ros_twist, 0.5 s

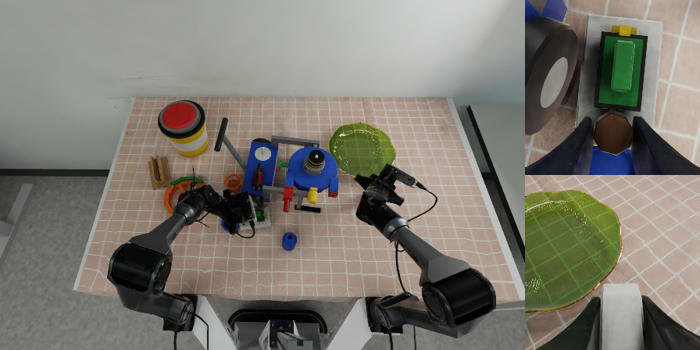R 358 -313 147, 62 -45 -64, -58 -81 0, 25. L 276 126 57, 9 -39 -91, -98 -22 0, 26. Camera -42 36 947, 47 2 -88, 1 -100 -2

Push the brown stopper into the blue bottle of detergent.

right_twist: {linear: {x: 0.001, y: 0.001, z: 0.000}, angular: {x: 0.01, y: -0.01, z: 0.01}}
right_gripper: {position: 0.000}
left_twist: {linear: {x: -0.014, y: -0.010, z: 0.082}, angular: {x: 0.01, y: 0.00, z: -0.02}}
left_gripper: {position: 0.000}
